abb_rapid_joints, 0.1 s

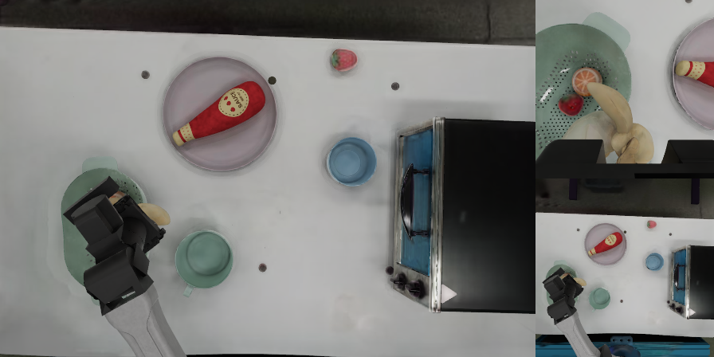R joints 30 133 136 -72 2 -10, 427 232 169, 31 15 -94, 62 -78 8, 14. Camera 516 27 1046, 2 -2 -100, 2 -100 2
MoveAbsJ [30.0,133.3,135.5,-72.2,1.6,-9.8], vmax, fine, tool0;
g_MoveTo 14.1;

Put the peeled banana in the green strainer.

MoveAbsJ [34.2,127.5,134.1,-71.3,2.9,2.4], vmax, fine, tool0;
g_MoveTo 0.0;
